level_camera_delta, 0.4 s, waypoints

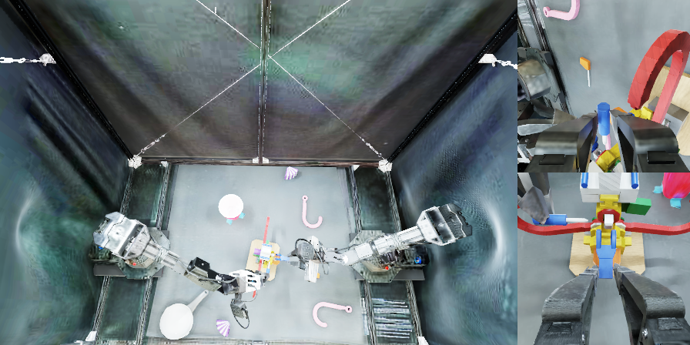R 126 1099 181, -79 60 10, 16 4 99, 13. L 41 1096 122, 71 69 13, -71 69 15, 11. Camera 1240, 1 90 44, 100 -1 0

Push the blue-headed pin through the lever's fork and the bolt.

R491497501500500502487 L500500500500500500489
